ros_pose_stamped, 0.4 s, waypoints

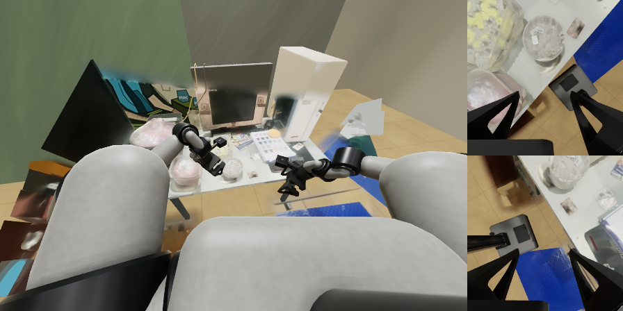R 368 -150 136, 18 45 -88, 93 -37 0, 89. L 431 150 158, 23 -20 -95, -64 -77 0, 89. Base. Camera 62 58 619, 69 0 -72, 0 -100 0
right_pose: {position: {x: 0.3684, y: -0.1499, z: 0.1363}, orientation: {x: -0.800, y: -0.546, z: -0.205, w: 0.139}}
right_gripper: {position: 0.0894}
left_pose: {position: {x: 0.4307, y: 0.1496, z: 0.1578}, orientation: {x: 0.928, y: -0.339, z: 0.144, w: 0.053}}
left_gripper: {position: 0.0893}
base: {forward: 0.0000, left: 0.0000, turn_left: 0.000}

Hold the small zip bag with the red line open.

right_pose: {position: {x: 0.3683, y: -0.1500, z: 0.1363}, orientation: {x: -0.800, y: -0.547, z: -0.205, w: 0.138}}
left_gripper: {position: 0.0892}
base: {forward: 0.0199, left: -0.0019, turn_left: 0.000}
